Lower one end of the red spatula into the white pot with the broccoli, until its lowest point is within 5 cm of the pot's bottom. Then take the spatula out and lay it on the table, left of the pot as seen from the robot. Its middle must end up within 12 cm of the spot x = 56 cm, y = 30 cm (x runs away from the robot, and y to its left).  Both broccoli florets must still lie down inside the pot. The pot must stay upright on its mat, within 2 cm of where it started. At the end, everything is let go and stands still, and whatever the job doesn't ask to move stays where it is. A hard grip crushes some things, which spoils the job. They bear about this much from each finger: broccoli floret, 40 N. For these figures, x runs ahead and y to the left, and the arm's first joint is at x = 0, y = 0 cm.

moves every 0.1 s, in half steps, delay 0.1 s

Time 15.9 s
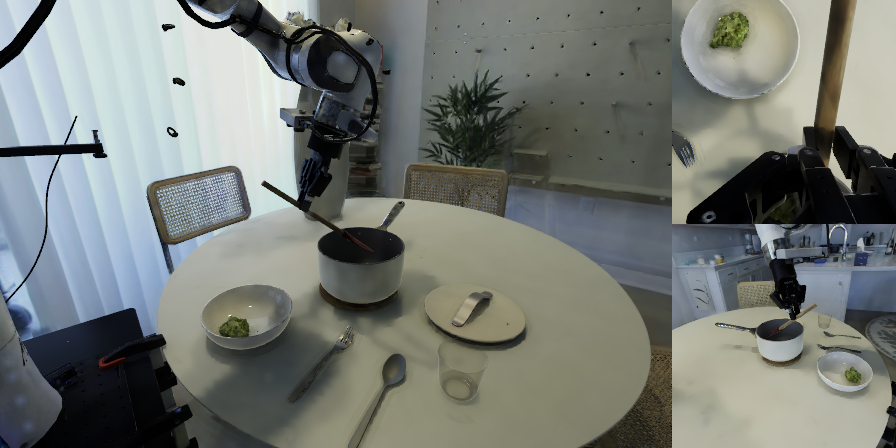C522 R479561434466593489468500595015e419460364

R396464536514498455490
R402502541512496462490
R418534544512496466490
R433552545511496471490
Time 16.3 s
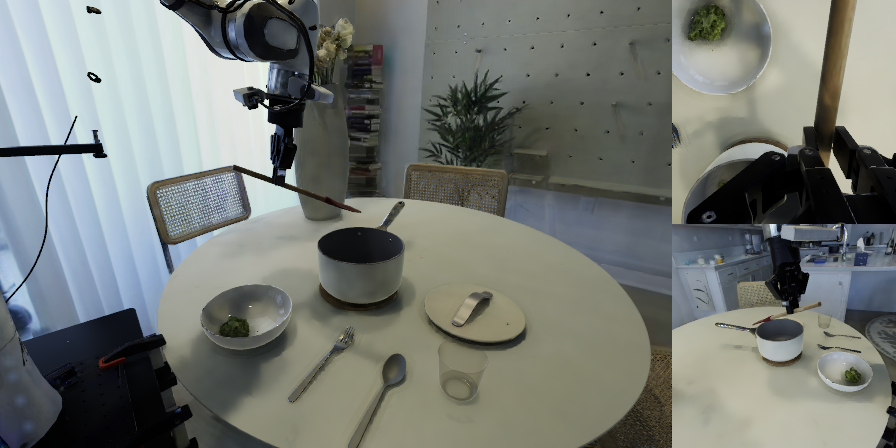C522 R465555442485599495465500594015e403451359

R442558548511498471490
R460544531507500478490
R461546533508500480490
R463548538508498480490
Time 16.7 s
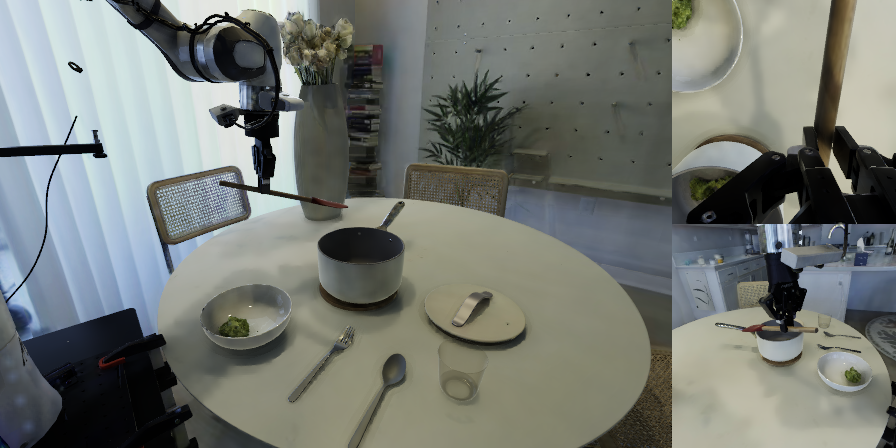C522 R458563450495600498462500593015e399450359

R457556547509498478490
R464546538509498482490
R461554541509498484490
R465562544510498486490
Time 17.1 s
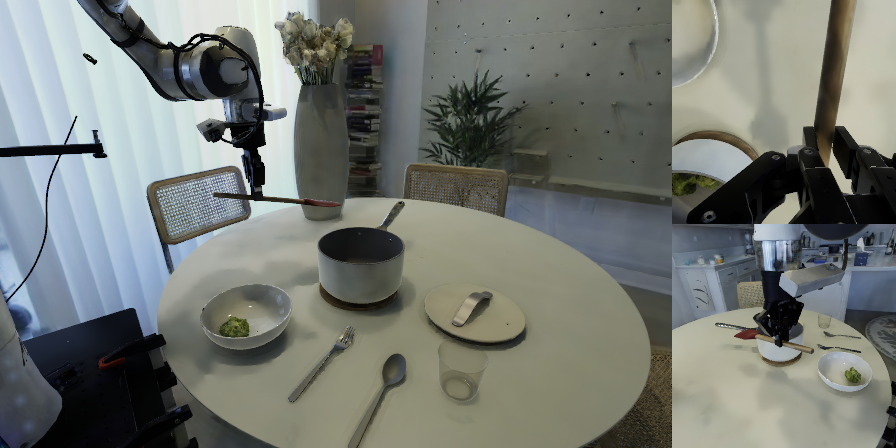C522 R452569456505600501460501592015e398451361

R463572551509498484490
R468562541509498488490
R466568543509498490490
R468572543509498490490
